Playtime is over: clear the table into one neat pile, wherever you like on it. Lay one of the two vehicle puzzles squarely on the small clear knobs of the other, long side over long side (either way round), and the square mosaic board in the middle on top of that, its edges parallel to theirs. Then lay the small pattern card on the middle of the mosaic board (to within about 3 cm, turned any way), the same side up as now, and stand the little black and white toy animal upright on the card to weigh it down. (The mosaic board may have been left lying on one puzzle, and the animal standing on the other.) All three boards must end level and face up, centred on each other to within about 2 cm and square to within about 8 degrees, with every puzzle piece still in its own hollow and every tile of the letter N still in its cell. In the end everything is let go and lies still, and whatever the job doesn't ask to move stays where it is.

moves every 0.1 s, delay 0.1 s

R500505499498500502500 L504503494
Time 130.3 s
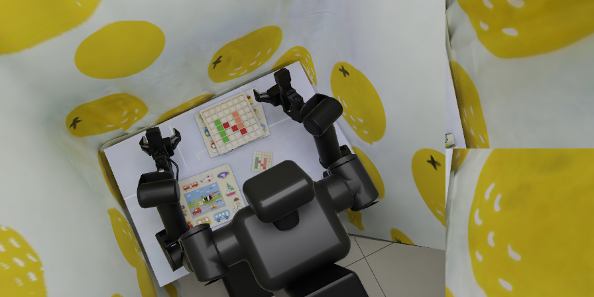C578 R538793382454555570584501555107e603794288 L438797334478558579596500527107e469795223

R500509498497501503500 L507505489499500500500
R501518496494502505500 L513511479498499499500
R501524495492501507500e509500490 L516513473498499499500
R502524495491501507500e514498493 L517514474497499499500e507496467
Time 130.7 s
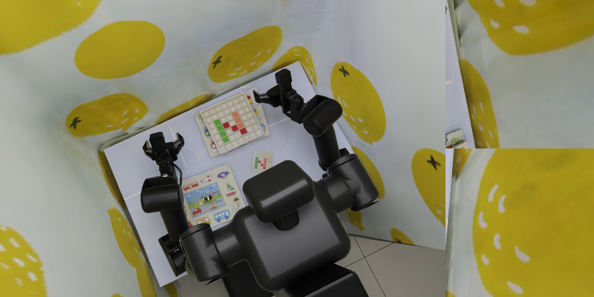C578 R536798381449555566583512554107e604794285 L443801327478559578596500527107e472795216

R506525496491502504494 L516514473497499499493e504494465
R503524496491501505494 L515514471498499500493
R501525494490501506495 L518516469497499499494
R502516497494501504500e512497500 L513511481
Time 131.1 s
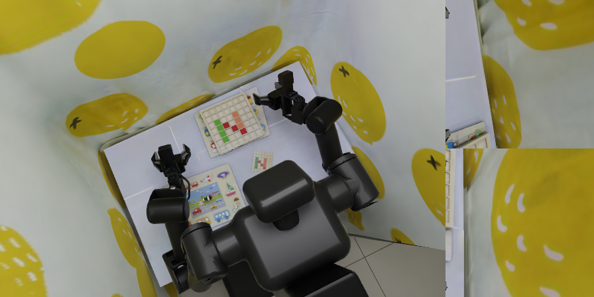C578 R537808379446560559583525550101e606794283 L450806316478562575596500528100e475792203

R501515496493500503500e515496504 L513510481e499489472
R503522495490500502500 L516511476498499500500e499483462
R502524495489500503500 L521518468496499499500
R501512498494501502500e509497505 L514511481
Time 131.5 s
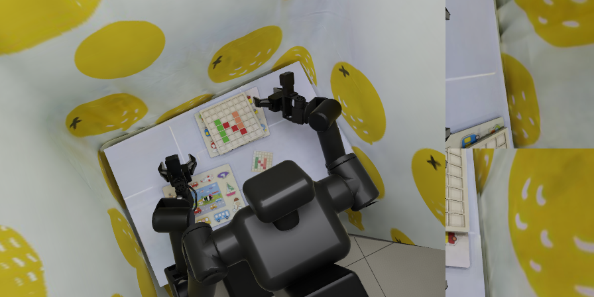C578 R537814377443563553582533547101e609793284 L454809309477563574595500530100e477788192

R501511497493500501500e511496509 L514512480497500499494
R502518495490499500500 L516512476498500499494
R501520496489500501500 L521516470497500498495e502471463
R500510499494500501500e507496509 L515512480497500499500e497480477
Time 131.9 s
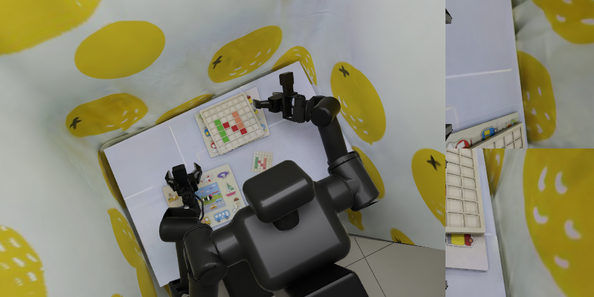C578 R537821375442569543581542542101e610792287 L461814299477565572595500531094e479780179

R500509498493500500494e511494513 L515511480
R502515495490499498494 L518511476498500499500
R500517495488499499495 L523517468496500498500
R500509499493500500500 L514510480
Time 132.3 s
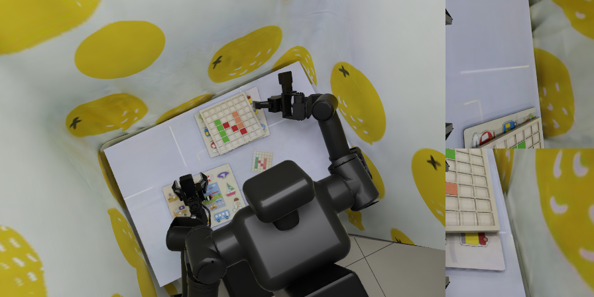C578 R537826373442574535581545538096e611791291 L466817291477567571595500531094e480772171

R500507499494501499500e509494513 L515512479497500498493
R500511496491500498500e511492517 L516513475497499499493
R502516495489499497500 L521517469496499498495
R500509497493499499500 L515512480e496480488
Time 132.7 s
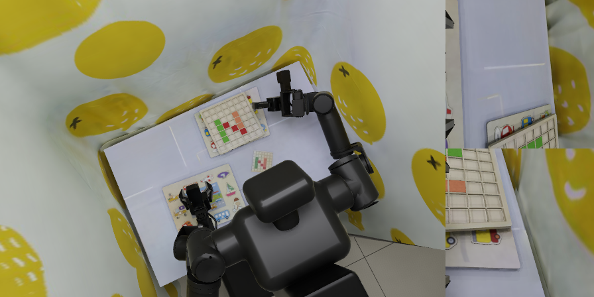C578 R537830372443578526581549532095e612789296 L472822282476569568595500532088e481762164

R499508498493500499500e504494513 L515512479e495481490
R498511496490500498500e505492517 L517512475498500500500
R501514496490500496500 L522517468496500498500
R500508498494500498500 L514511480497500498500
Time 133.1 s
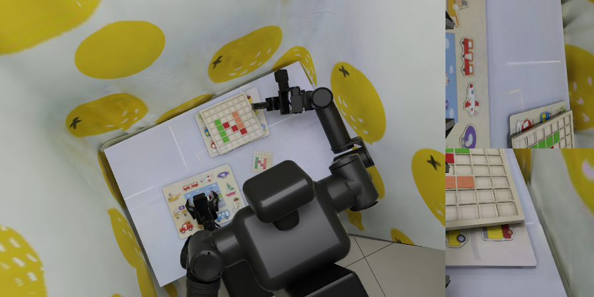C578 R537834370446583514583550525095e612787302 L478827272477571567594500533087e481753159

R499506498494500499495 L512510482497500499494
R499506497493500498495e504493513 L512508483499499500494
R499506497494500498500e506492513 L513510481498499499495
R502507498496499497500 L511508484
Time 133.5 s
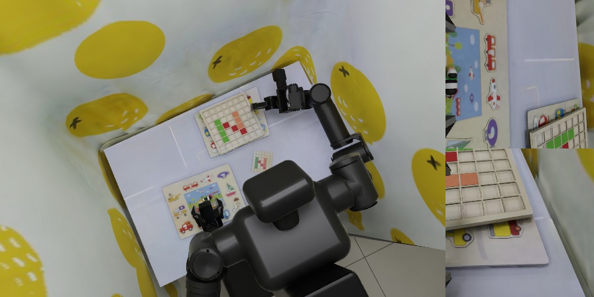C578 R537836369447584508584551521091e612786305 L482829267477572565594500534082e482749157

R500506498496499499500 L508506488
R500504499497500499500 L507506490498500499500
L504503494
R500501499498500500500e506495505 L503502495
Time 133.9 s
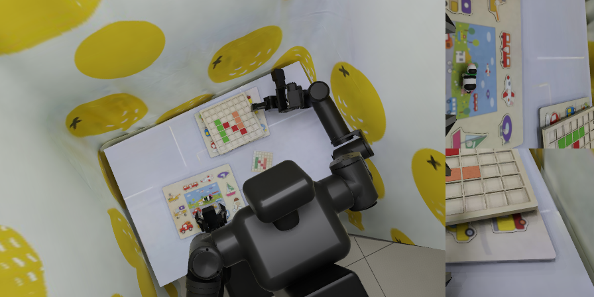C578 R537838368449586504585550519090e612784308 L485832262477574564594500534081e483746156

R500501499e506494506 L504502495
R501503500498500499500 L505504493
R499503499 L505504493
R500502499498500499500 L504504493
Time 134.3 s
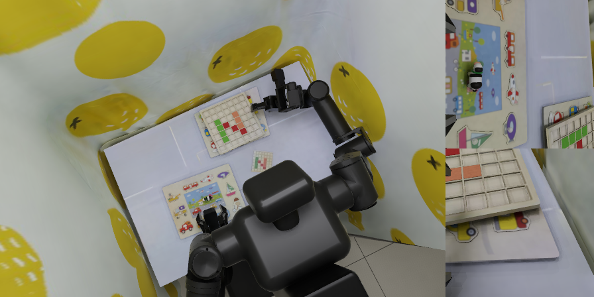C578 R537839368449586502585550517090e613783310 L486833260477574564594500534081e483745155

L503502496
L502501498
Re503497503
Re503497503
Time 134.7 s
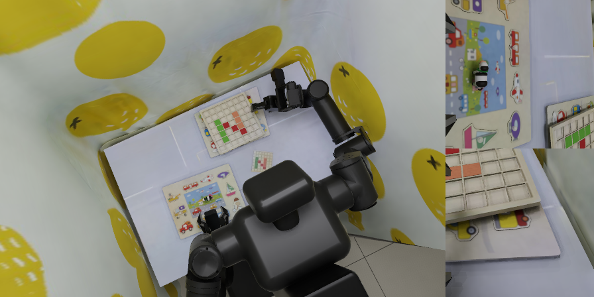C578 R537840368449586500585550516090e613783310 L487833259477574563594500534081e483744155

hold
hold
hold
L497505509
L494510518
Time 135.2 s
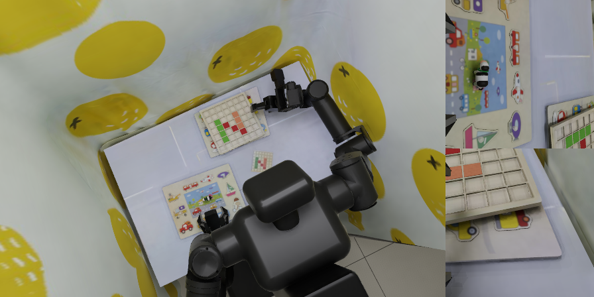C578 R537839368449586500585550517090e614782310 L487834260477574563594500534081e483745155

L493511524
L493511525
L493514523
L493517521
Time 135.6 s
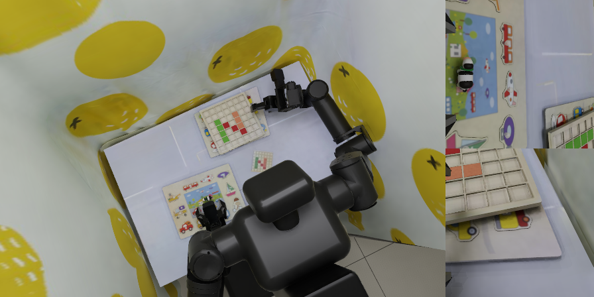C578 R537839368449586500585550517090e614782311 L484839269477574563594500534081e485756160

L496512513
L497507509500500500480
L498507508500500499480
L499505506500500499471
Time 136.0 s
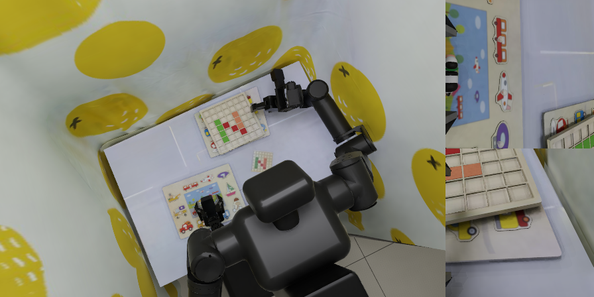C578 R537839368449586500585550517090e614782311 L483844273477574563594500534064e485762163

L499502502500499500481
L500501501500499500472
L500500501500500500480
L500499501500500500469
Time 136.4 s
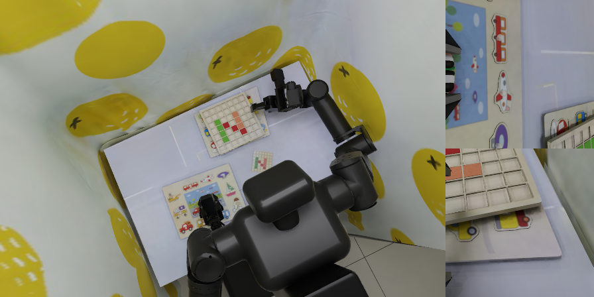C578 R537839368449586500585550517090e614782311 L482844273477574563594500534039e486763164

L500499501500500500474
L500496501500500500474
L500494501500500500474
L500484500
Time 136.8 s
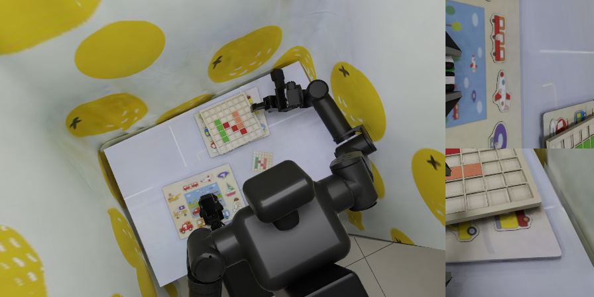C578 R537839368449586500585550517090e614782311 L483843274477574563594500534037e486762163

L499475499
L499481500
L499494500
hold
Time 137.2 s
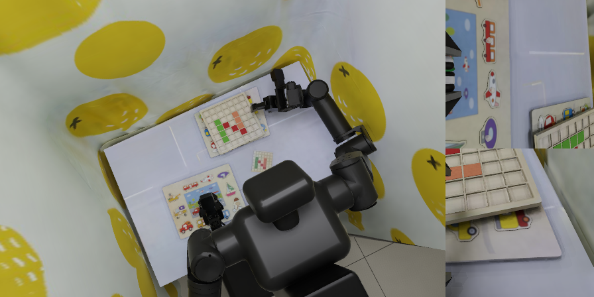C578 R537839368449586500585550517090e614782311 L483837274477574563594500534037e485760162

hold
L492499503
L485499507500498500490
L475497514501497501490
L469496518501496500490
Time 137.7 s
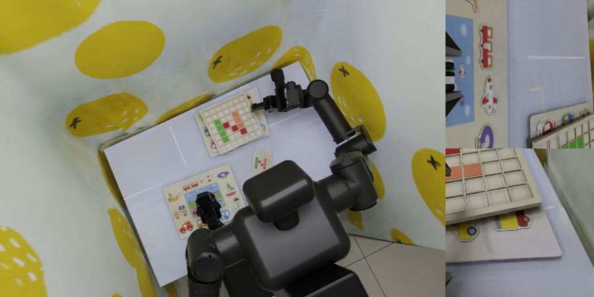C578 R537839368449586500585550517090e614782311 L479837275477575562593500536037e485762163

L466495519501495501490
L465495519501495501490
L466497519501496501490
L464497520501496501490
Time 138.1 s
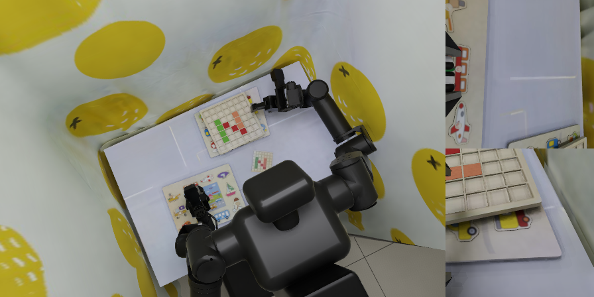C578 R537839368449586500585550517090e614782311 L467836282473575561591500541037e485769168

L476498514501497500490
L475497514501496501490
L472500515500496500490
L464498519501495501490e486519523
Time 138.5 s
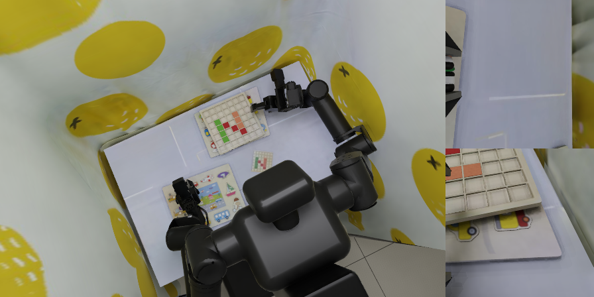C578 R537839368449586500585550517090e614782311 L456836287470575559589500545037e483776175

L475498514501497501490e486512515
L475498513500498501490
L471500515500497500490
L464498519501495501490
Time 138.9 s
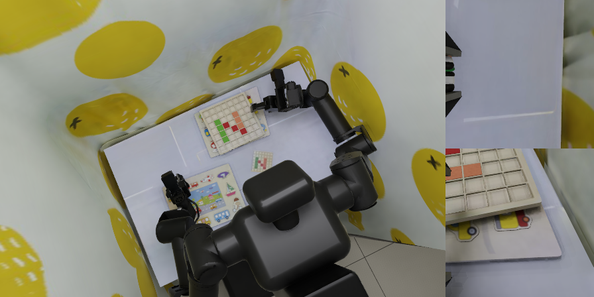C578 R537839368449586500585550517090e614782311 L446836293468575558587500549037e479782182

L476498513500496500490
L476500513500497500490
L471503516500496500490e485509520
L467504518501496501490
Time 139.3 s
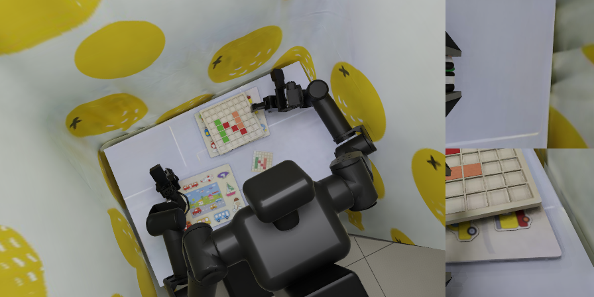C578 R537839368449586500585550517090e614782311 L433837300464575556584499554037e475787191

L473512515501497501490
L480520511500497500490
L492520506
L498515503
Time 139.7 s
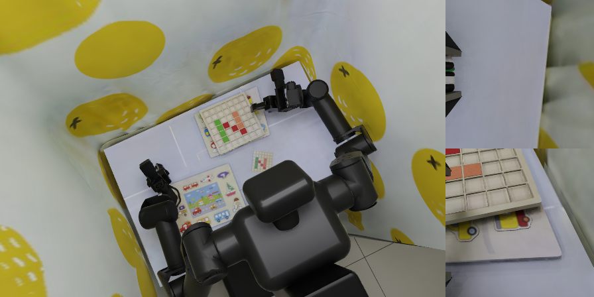C578 R537839368449586500585550517090e614782311 L425842304462574555582500558037e471789196

L501510501
L501507500
L501504501
L501503500
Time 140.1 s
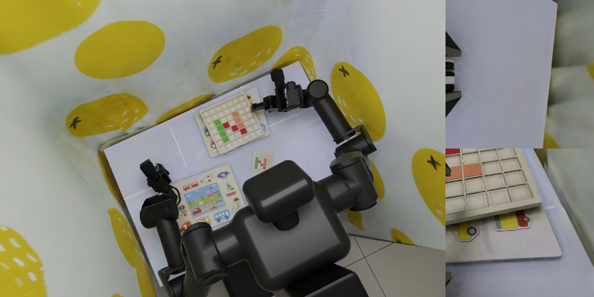C578 R537839368449586500585550517090e614782311 L425846304462575554582500558037e471789197

L501501500500501500514
L500500500500501500508
L500500500500500500526
L501500500500500500520
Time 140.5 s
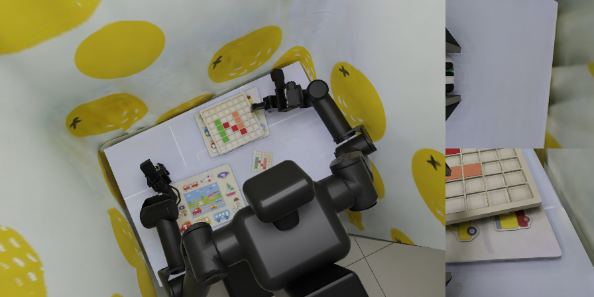C578 R537839368449586500585550517090e614782311 L425846304462574555582500557050e471789197

L504493496500500500514
L506485492
L509473486
L511465481
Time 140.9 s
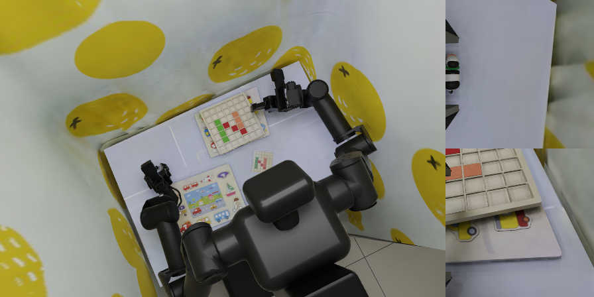C578 R537839368449586500585550517090e614782311 L427840301462575555582500557064e471788194

L507477488e502493486
L501492495e498496494
hold
hold
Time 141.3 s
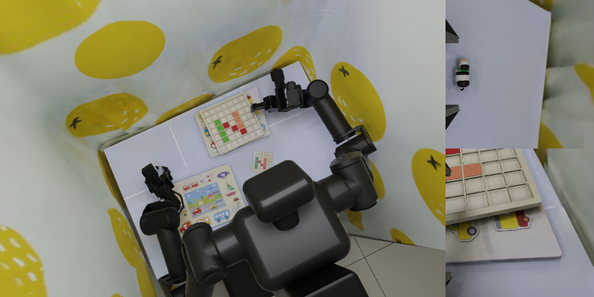C578 R537839368449586500585550517090e614782311 L429835298462575555582500557064e472787191

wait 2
L504499505501502499500
L509499510502504498500
L519500519503507496505
L525500525504509494505
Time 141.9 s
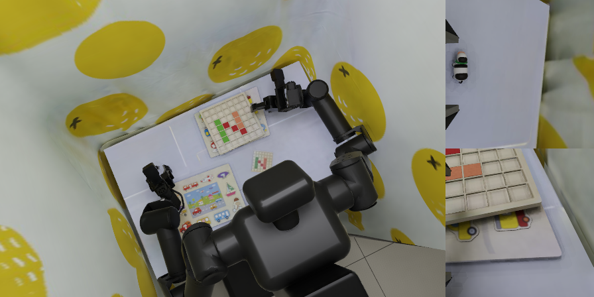C578 R537839368449586500585550517090e614782311 L432834301466574558584497554065e472787191

L523500523503508494500
L522500523503508495505
L525500525504509494505
L527500526504509494500
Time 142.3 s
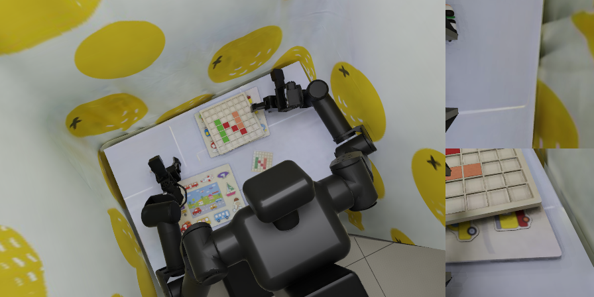C578 R537839368449586500585550517090e614782311 L442834310479573565589487543071e469788196

L527499527504509494505
L527499528504510493500
L526499527504510493500
L526499526504510494505
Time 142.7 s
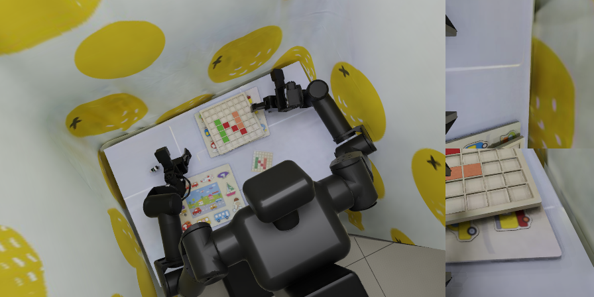C578 R537839368449586500585550517090e614782311 L453834321495571570593476530076e466790202

L527499527504510494505
L526500527504509494500
L526500527504509494505
L527500526504510494500
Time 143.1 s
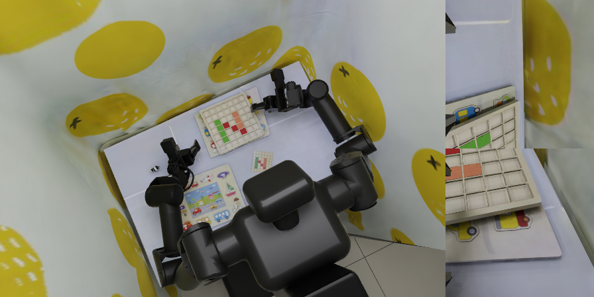C578 R537839368449586500585550517090e614782311 L463834331512566574593467515081e463791210

L526499526504509494500
L515499516502505497500
L513499514502505497500
L515500515503506496500
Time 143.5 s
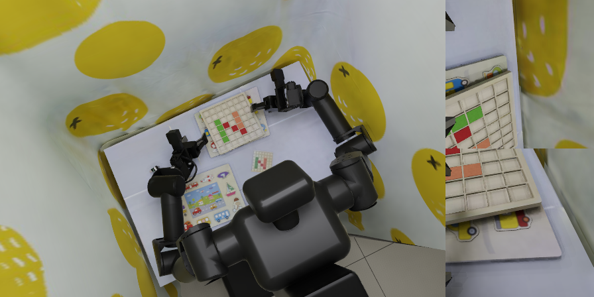C578 R537839368449586500585550517090e614782311 L472834340525561575591459503085e461792218

L515500515502505497500
L513500512501504498500
L511499510502503498500
L508500508501503498500
